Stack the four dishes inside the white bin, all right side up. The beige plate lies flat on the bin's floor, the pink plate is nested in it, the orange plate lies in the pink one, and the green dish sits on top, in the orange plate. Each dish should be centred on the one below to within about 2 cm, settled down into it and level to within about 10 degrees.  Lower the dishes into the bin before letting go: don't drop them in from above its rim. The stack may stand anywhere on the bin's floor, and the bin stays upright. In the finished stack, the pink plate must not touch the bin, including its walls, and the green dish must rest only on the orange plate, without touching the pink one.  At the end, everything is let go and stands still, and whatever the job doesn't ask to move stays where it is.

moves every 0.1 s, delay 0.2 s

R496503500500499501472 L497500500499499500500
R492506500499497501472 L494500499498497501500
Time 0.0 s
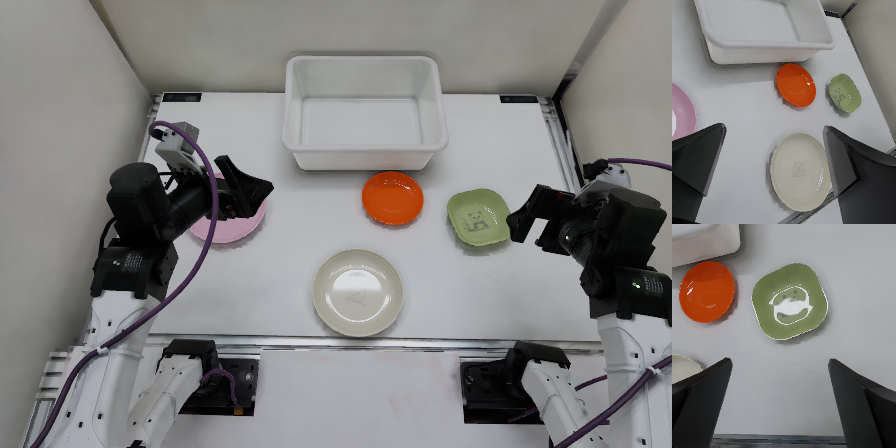C563 R586663337499556583598519489087 L460646347552527581579449466087

R481514499498494502479 L486500499496494502500
R471518500499491504500 L479499498494491503500
R462521500499489505500 L471496498493488504500
R461519502500490506500 L468491498493486505500
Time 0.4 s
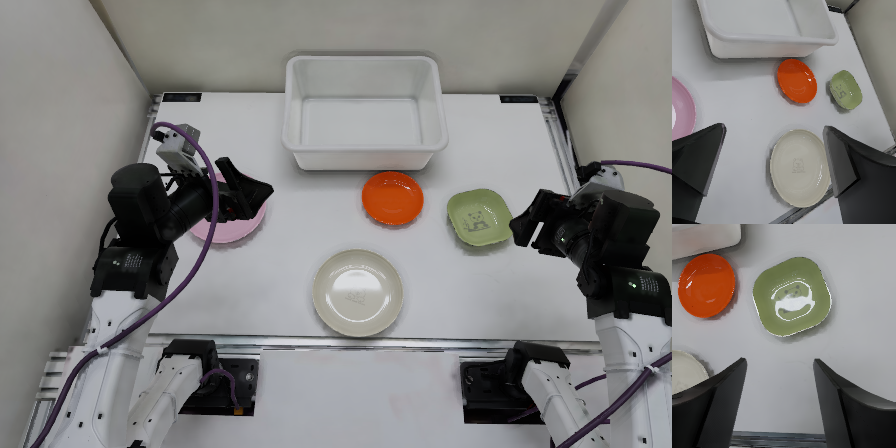C563 R583666336495558581598519492060 L459648346551530580579448469087

R463513505502491507500 L469492498494487505500
R463512506502491507500 L469494497493487506500
R462513507502491508500 L468496496492487506500
R460513507502491508500 L467495496492487506500
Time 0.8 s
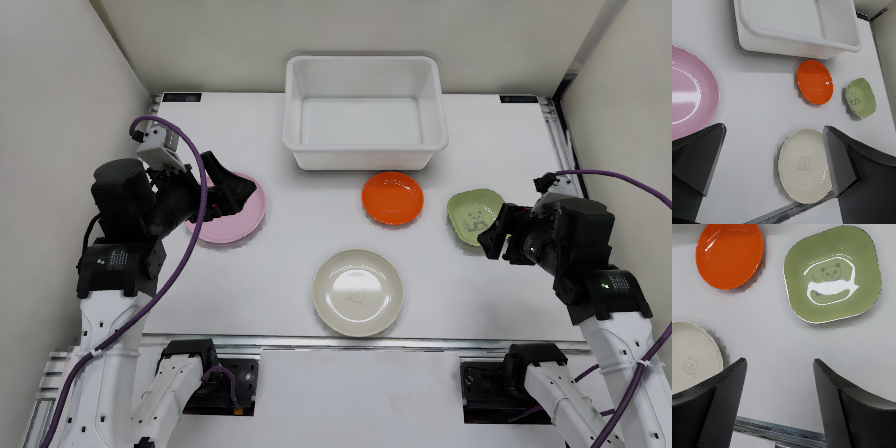C563 R570676334480562576597524506060 L450647345538539584584448486087

R458514507502491508500 L467494495492487507500
R458513507502491508500 L467497495492487507500
R458512507502492508500 L468496494492487507500
R458511507502492508500 L471495494493488506500
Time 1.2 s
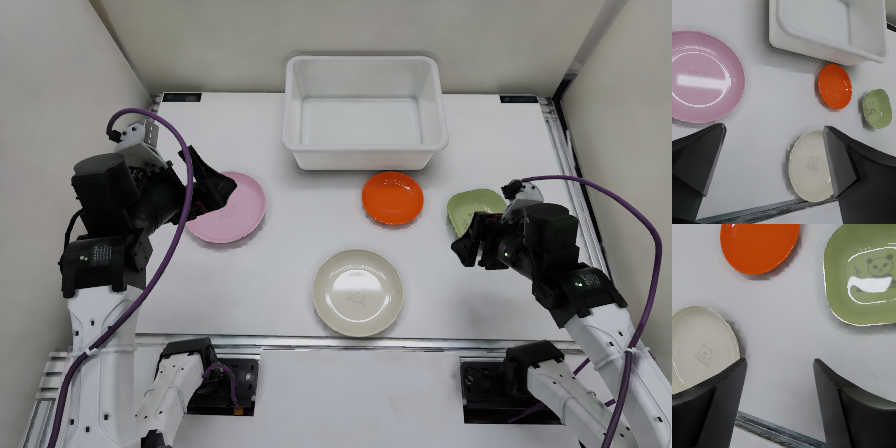C563 R559683334469563571594529516060 L442647345527547584587451500087

R456510507503491509500 L473495495494490506500
R457511506503491509500 L476493495495491505500
R457513505502491510500 L480492496497493505500
R458511505503491510500 L485492497498495504500
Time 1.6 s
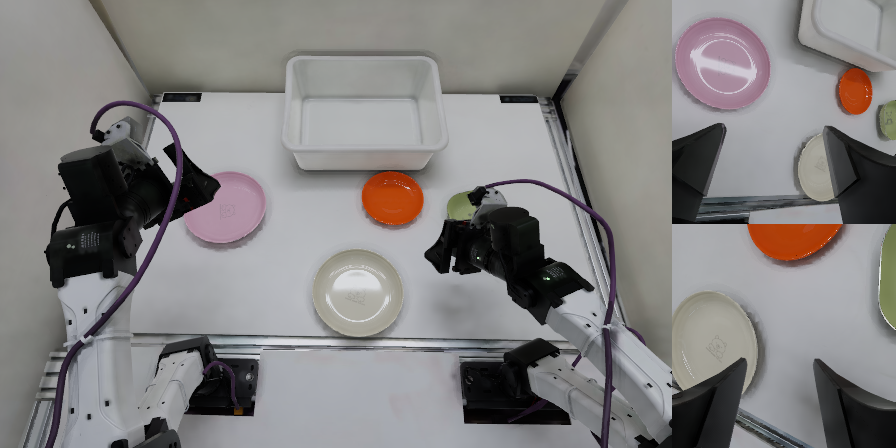C563 R546692333458564564590534526060 L434649344514557581588455516087

R460508505503491510500 L489492497499496504500
R467502505503492510500 L491491498500497504500
R472500505504493510500 L492490499501498503500
R477500504503493510500 L493490500502499503500
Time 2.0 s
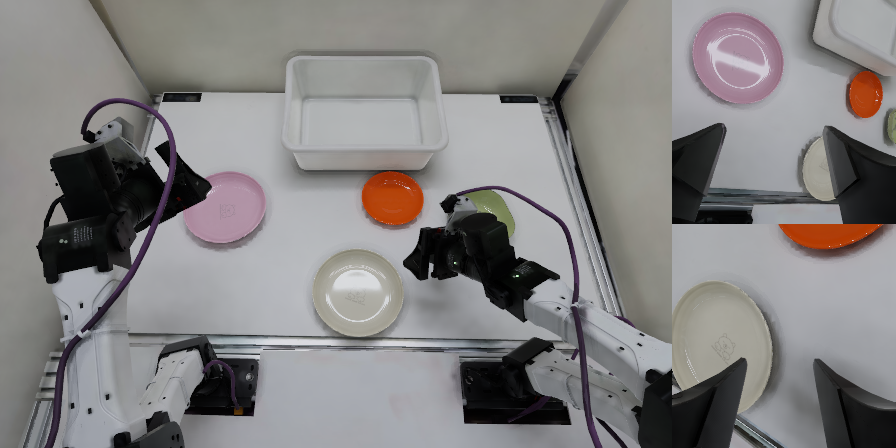C563 R536699333450564558587538533060 L431649343510560579588457522087

R480503502503493509500 L494489501503499503500
R482502500502493508500 L496489501503500503500
R484499501503494507500 L496489501503500503500
R485497501503495506500 L496489501503500503500
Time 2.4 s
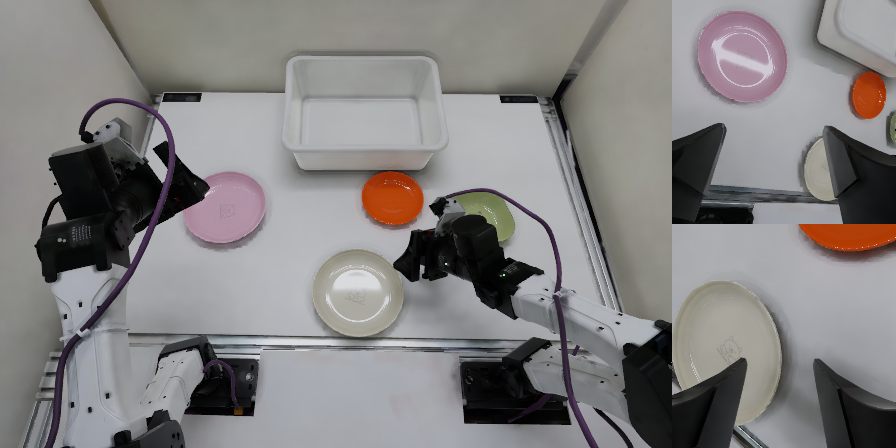C563 R533702333445562556584541536060 L430649343509561579588458523087

R487498501502495506500 L496489501503500503500
R489500500502494506500 L496489501503500503500
R490502499501494505500 L496489501503500503500
R492500500502495505500 L496490501503500502500
